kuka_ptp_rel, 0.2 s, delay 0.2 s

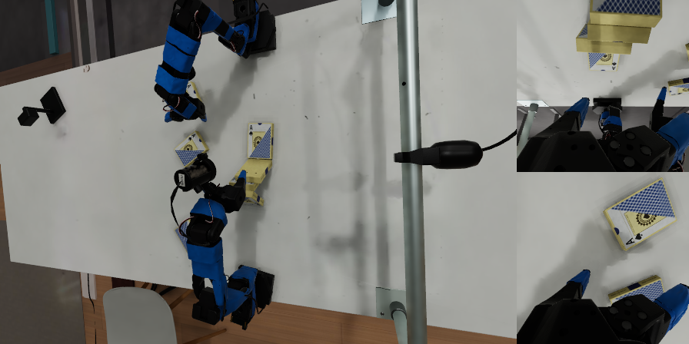R joints 38 1 15 58 -46, 139 -115 66, 15 21 -97, 98 9 17, 85. L joints -4 9 -22 69 96, -9 14 152, -3 -57 -82, 100 -1 -3, 84. Camera -251 -32 645, 36 7 -93, -93 -1 -36

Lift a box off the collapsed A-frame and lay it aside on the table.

R: PTP_REL {A1 -4.47, A2 1.19, A3 -2.74, A4 3.62, A5 -17.22}
L: PTP_REL {A1 0.44, A2 4.65, A3 -0.65, A4 0.19, A5 0.17}
L: GRIP(85.2)
